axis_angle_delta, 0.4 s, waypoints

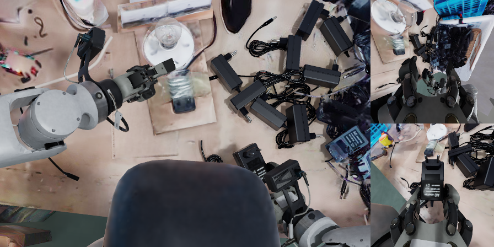R 246 -140 111, 61 62 -50, 57 -78 -27, 53. L 406 74 269, 54 -64 -54, 23 -51 83, 68. Camera 142 0 1280, 17 2 -99, 10 -100 0

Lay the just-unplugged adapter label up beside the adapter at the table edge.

right position: -5.9 -6.1 -3.3; rotation: -0.87 -0.47 0.17 15.9; gripper: 1.2
left position: -0.3 -1.7 2.4; rotation: 0.96 0.00 -0.27 8.9; gripper: 6.8
